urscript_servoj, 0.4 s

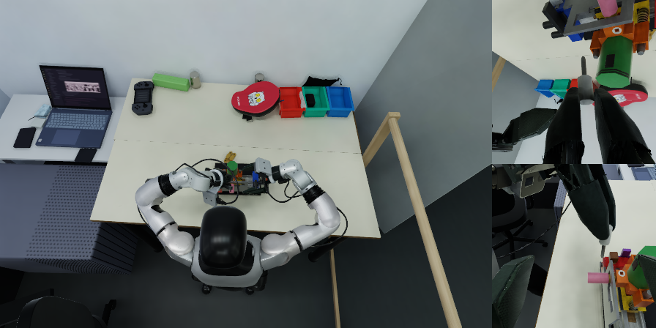R joints -74 -78 58 -9 77 21 63, 248 -42 261, -8 91 -40, 100 8 -2, 80. L joints -89 58 -50 -21 14 -40 -73, 264 12 249, 46 -45 -77, 44 86 -24, 10. Camera -155 -40 1126, 48 0 -88, 3 -100 2
servoj([-1.2997, -1.3624, 1.0138, -0.1505, 1.3446, 0.3677, 1.0959]) # right
rq_move(4) # right
servoj([-1.5453, 1.0191, -0.8753, -0.3613, 0.2452, -0.7060, -1.2804]) # left
rq_move(223) # left

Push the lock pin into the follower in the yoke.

servoj([-1.0197, -1.4313, 1.0401, -0.1764, 1.2715, 0.0578, 0.9427]) # right
rq_move(0) # right
servoj([-1.6566, 0.8660, -1.1121, -0.2285, 0.3275, -0.5979, -1.3705]) # left
rq_move(255) # left
